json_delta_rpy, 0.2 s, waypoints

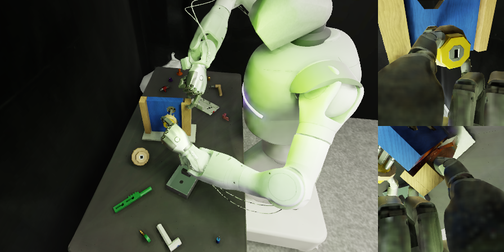R 412 -21 212, 51 4 -86, -5 -100 -8, 40, tips -53 -66 200, -52 -117 200, -29 -73 101, -9 -76 96, 11 -84 87. L 484 82 162, 47 -79 -40, 71 6 70, 42, tips -48 71 197, -48 124 197, -23 80 98, -2 81 92, 15 86 84. Camera 364 727 826, 4 -70 -72, -100 -5 0

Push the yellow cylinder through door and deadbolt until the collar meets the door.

{"right": {"position": {"x": 0.1, "y": 0.0, "z": -0.1}, "grip": 0.00, "thumb": {"thumb_x": 0.0, "thumb_y": 0.1, "thumb_z": 0.0}, "index": {"index_x": 0.1, "index_y": 0.2, "index_z": 0.0}}, "left": {"position": {"x": 0.1, "y": -3.9, "z": -0.1}, "rotation": {"roll": 0.0, "pitch": 0.1, "yaw": 0.1}, "grip": 0.00, "thumb": {"thumb_x": 0.0, "thumb_y": -0.2, "thumb_z": 0.0}, "index": {"index_x": 0.0, "index_y": 0.1, "index_z": 0.0}, "middle": {"middle_x": -0.1, "middle_y": 0.1, "middle_z": -0.1}}}
